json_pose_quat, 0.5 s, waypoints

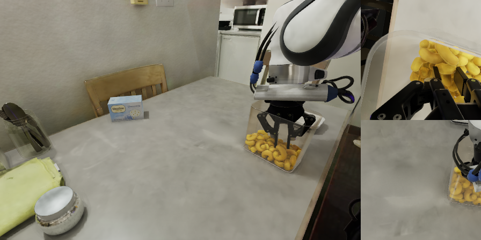R 425 -43 55, -21 11 -97, 96 20 -19, 25. Camera 350 437 374, 60 -61 -51, -72 -70 -2
{"arm": {"position": [0.425, -0.043, 0.055], "rotation": [0.117, -0.632, -0.766, 0.027], "gripper": 0.025}}

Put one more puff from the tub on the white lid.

{"arm": {"position": [0.424, -0.044, 0.100], "rotation": [0.117, -0.632, -0.766, 0.028], "gripper": 0.026}}
